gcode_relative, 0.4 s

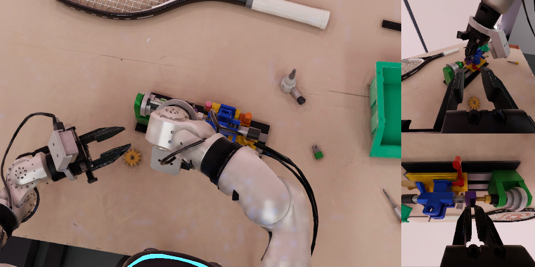R 350 65 96, 46 -5 -89, 7 100 -2, 6. L 273 162 117, 58 -81 3, -81 -58 2, 29. Camera 81 -19 936, 27 6 -96, 22 -98 0

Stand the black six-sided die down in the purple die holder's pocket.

T1 G91 G1 X-1.0 Y-0.2 Z-0.6 A0.2 B0.4 C-0.3 S0.0
T2 G91 G1 X0.0 Y0.0 Z0.0 A0.0 B0.0 C0.0 S29.1
